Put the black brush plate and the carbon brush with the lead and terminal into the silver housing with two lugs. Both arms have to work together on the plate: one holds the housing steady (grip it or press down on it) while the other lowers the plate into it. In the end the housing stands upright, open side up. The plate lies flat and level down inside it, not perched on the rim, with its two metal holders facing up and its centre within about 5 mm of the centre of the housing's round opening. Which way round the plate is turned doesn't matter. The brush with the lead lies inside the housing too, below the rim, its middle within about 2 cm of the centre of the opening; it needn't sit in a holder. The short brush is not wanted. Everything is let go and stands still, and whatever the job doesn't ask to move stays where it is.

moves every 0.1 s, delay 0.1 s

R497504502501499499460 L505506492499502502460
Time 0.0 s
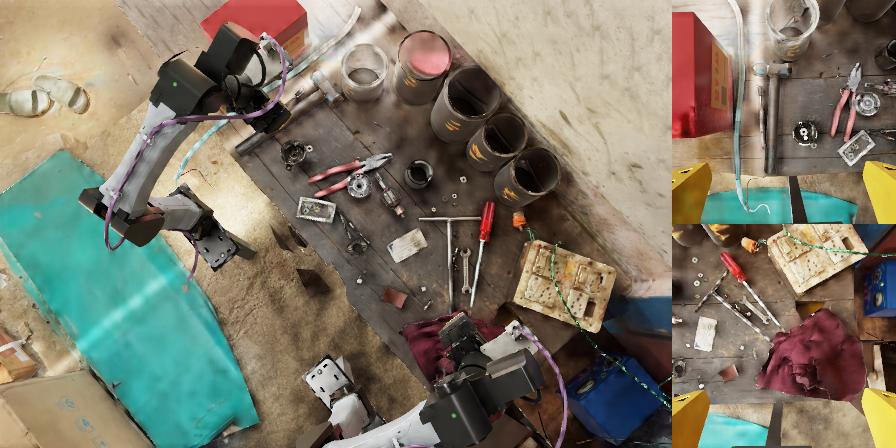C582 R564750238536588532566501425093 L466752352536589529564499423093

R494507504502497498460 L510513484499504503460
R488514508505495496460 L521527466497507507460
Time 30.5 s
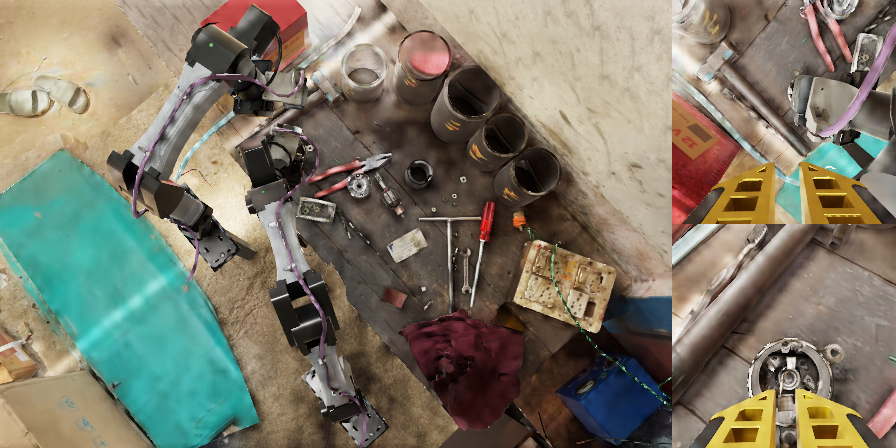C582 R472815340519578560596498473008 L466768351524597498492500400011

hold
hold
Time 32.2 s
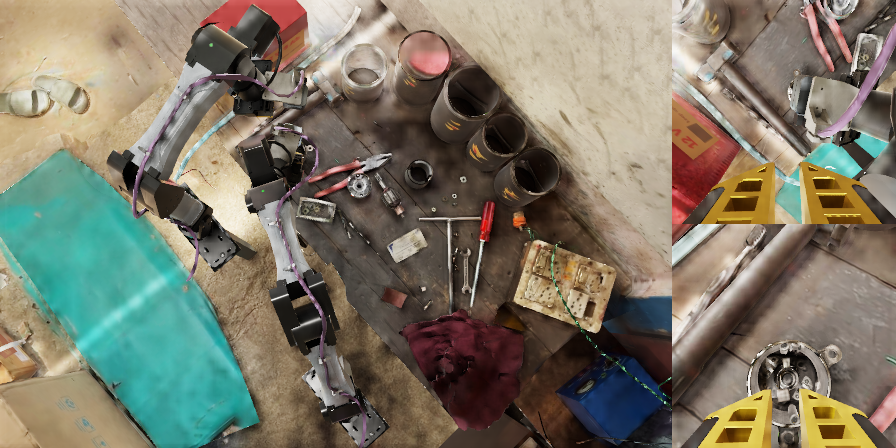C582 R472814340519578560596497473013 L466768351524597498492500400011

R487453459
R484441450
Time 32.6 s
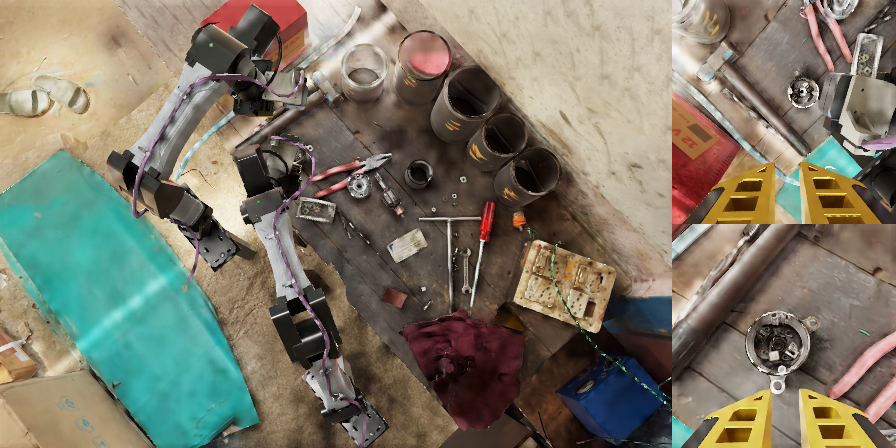C582 R471806331520579558596496472013 L466768351524597498492500400011

R497481487
R502492489
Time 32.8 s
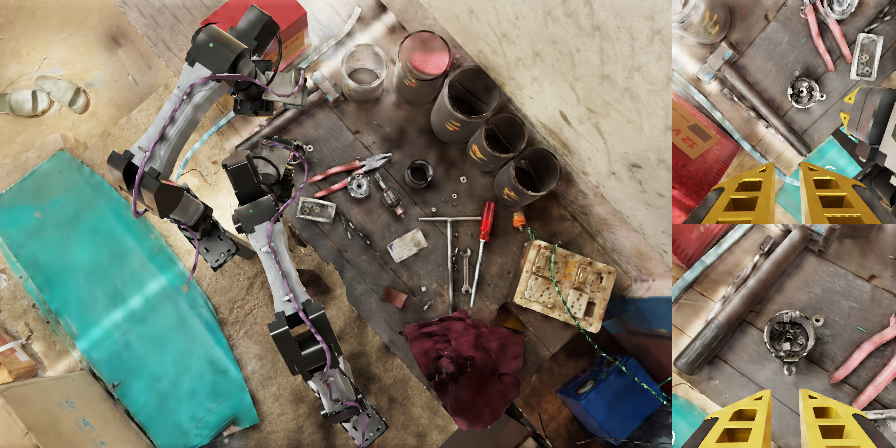C582 R468801329519578560596498473013 L466768351524597498492500400011

R501492490
R500490491
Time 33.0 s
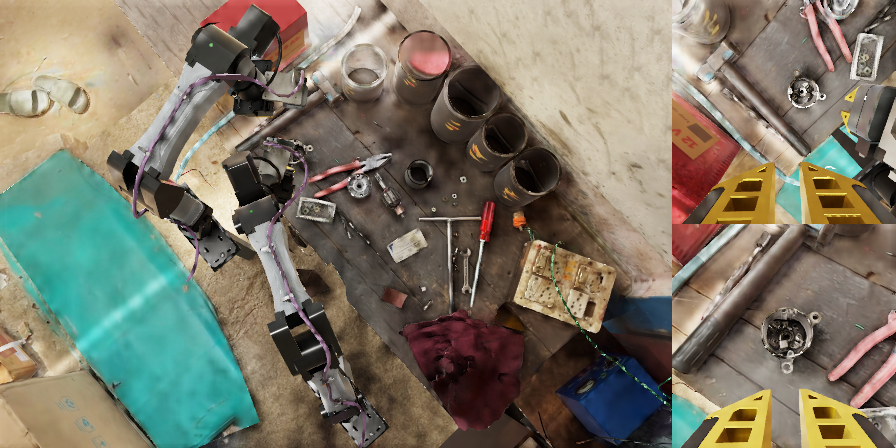C582 R469802329519578560596497472013 L466768351524597498492500400011

R499489493
R498487495
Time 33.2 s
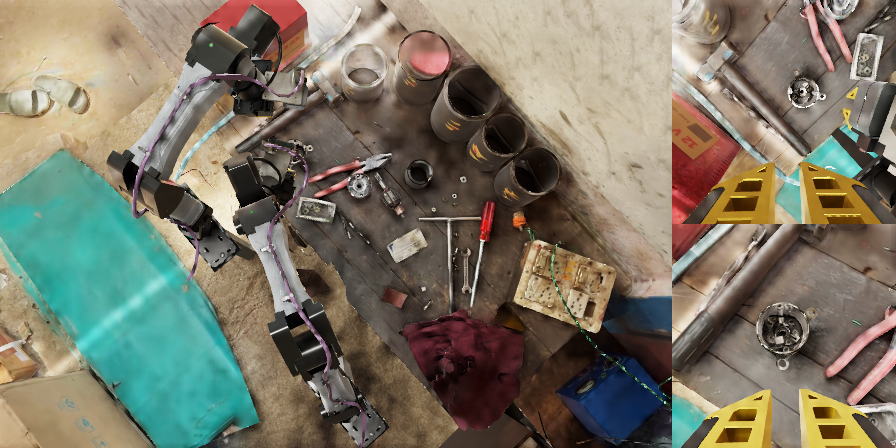C582 R469802327520579558596496472013 L466768351524597498492500400011

R496488498
R496493499
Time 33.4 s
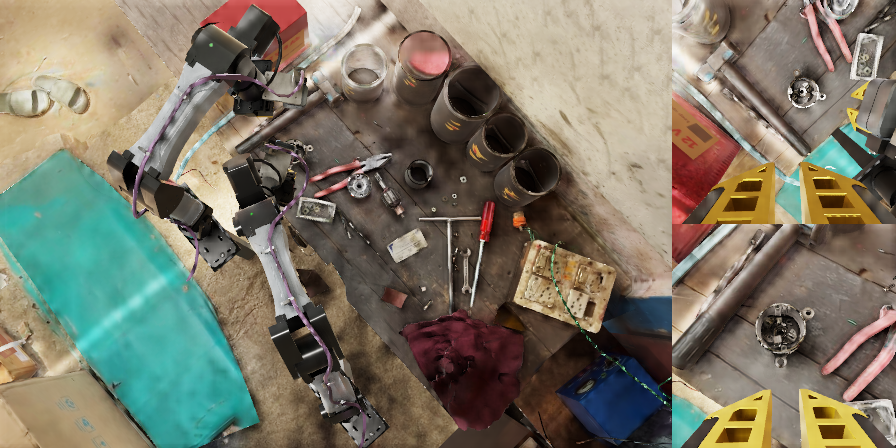C582 R469800327520578559596497471013 L466768351524597498492500400011

R498500499
R500503500
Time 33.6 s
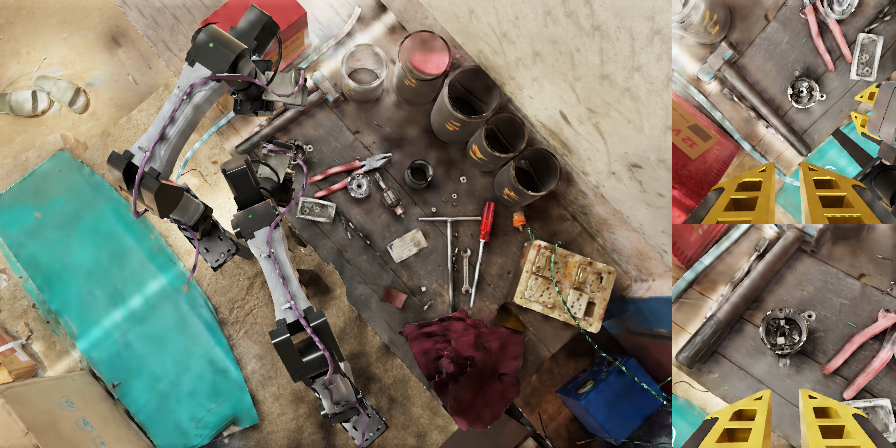C582 R469798327520577560596498472013 L466768351524597498492500400011

R500503500
R500503500
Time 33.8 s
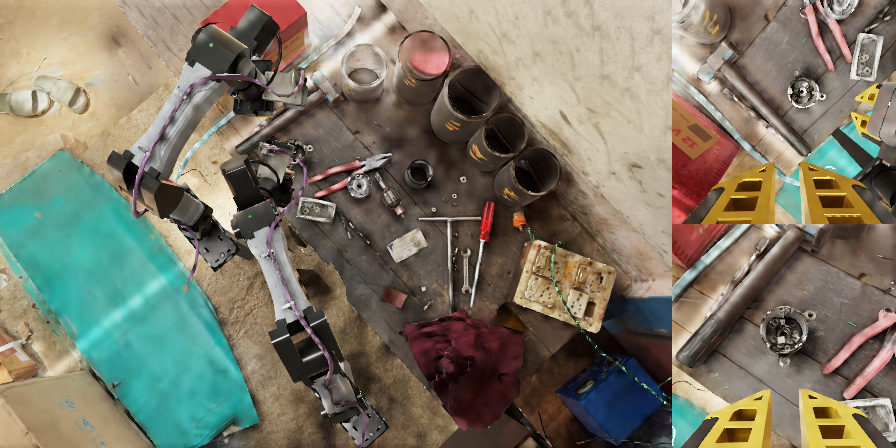C582 R469798326520577560596498472013 L466768351524597498492500400011

R500503501
R500503500
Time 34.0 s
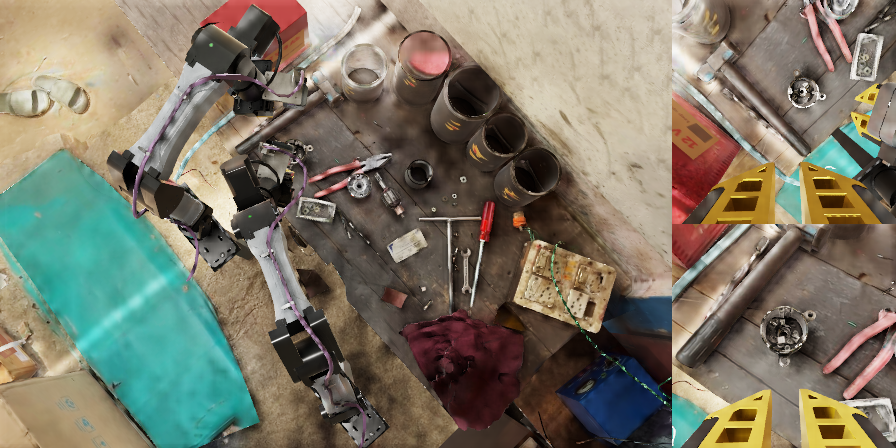C582 R469798326520577560596498472013 L466768351524597498492500400011

R500503500
R500503500
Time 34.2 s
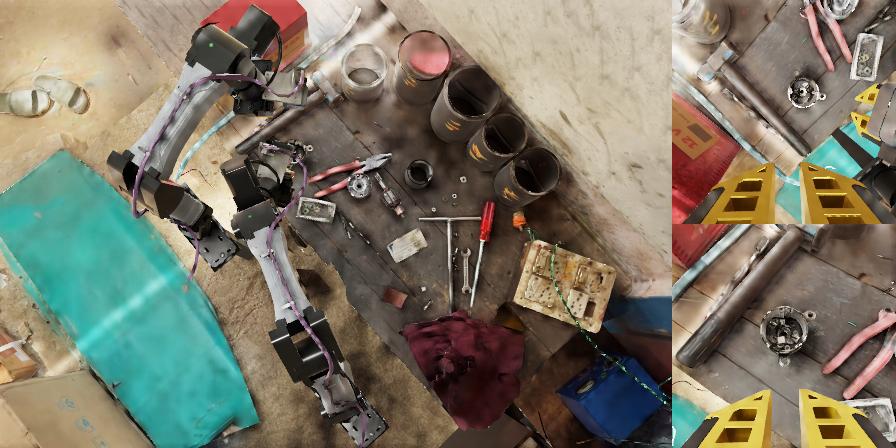C582 R469798326520577560596498472013 L466768351524597498492500400011

R500503500
R500503500
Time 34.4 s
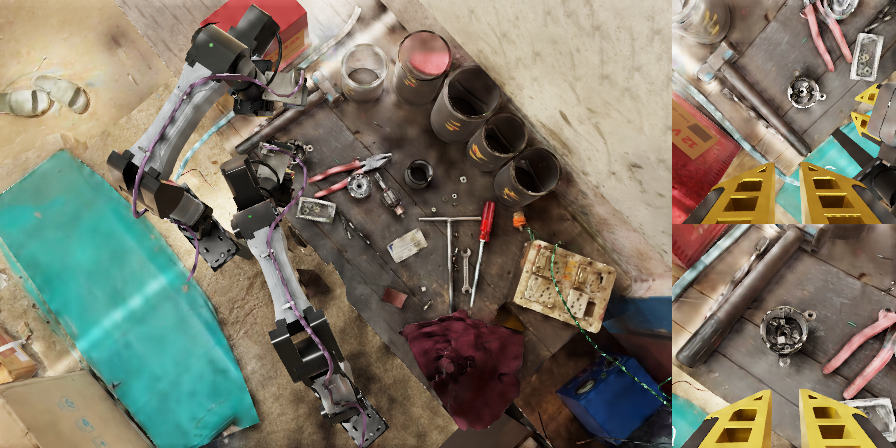C582 R469798326520577560596498472013 L466768351524597498492500400011

R500502500
R500502501
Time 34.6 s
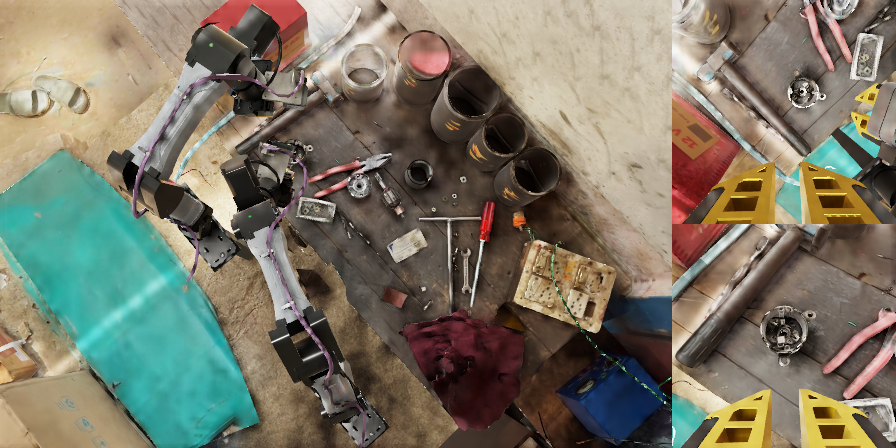C582 R469798326520577560596498472013 L466768351524597498492500400011

R500502501
R500502501
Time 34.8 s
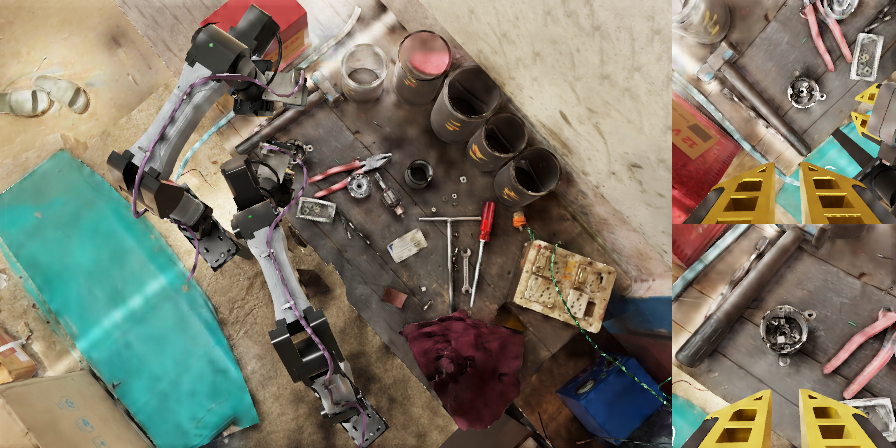C582 R469798326520577560596498472013 L466768351524597498492500400011

R500502501
done
